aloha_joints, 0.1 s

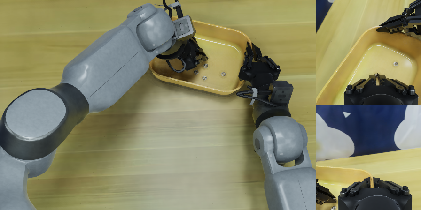R joints 117 -77 -156 91 24 -25 9, 608 -224 62, 87 5 -50, -1 -99 -12, 9. L joints -7 -90 77 -34 -51 20 37, 595 -119 18, 11 -50 -86, -98 -21 -1, 9. Camera 162 15 1226, 25 -1 -97, -4 -100 0
[-0.115, -1.568, 1.350, -0.597, -0.885, 0.350, 0.642, 0.10, 2.038, -1.338, -2.727, 1.581, 0.416, -0.442, 0.155, 0.10]

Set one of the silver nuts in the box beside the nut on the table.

[-0.181, -1.490, 1.331, -0.745, -0.902, 0.412, 0.625, 0.00, 2.038, -1.338, -2.727, 1.581, 0.416, -0.442, 0.155, 0.07]
